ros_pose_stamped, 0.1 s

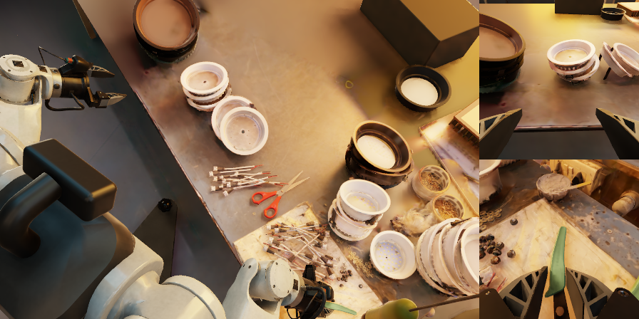R 260 -389 10, 33 -61 -72, -88 -48 0, 19. L 359 394 168, 75 -33 -57, -40 -92 1, 80. Camera 30 -289 1019, 37 28 -89, 60 -80 0
right_pose: {position: {x: 0.2598, y: -0.3890, z: 0.0104}, orientation: {x: 0.797, y: -0.472, z: 0.323, w: 0.194}}
right_gripper: {position: 0.0192}
left_pose: {position: {x: 0.3592, y: 0.3945, z: 0.1685}, orientation: {x: 0.869, y: -0.178, z: 0.451, w: 0.099}}
left_gripper: {position: 0.0796}

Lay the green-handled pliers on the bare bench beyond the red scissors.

right_pose: {position: {x: 0.2590, y: -0.3877, z: 0.0154}, orientation: {x: 0.798, y: -0.473, z: 0.321, w: 0.190}}
right_gripper: {position: 0.0000}
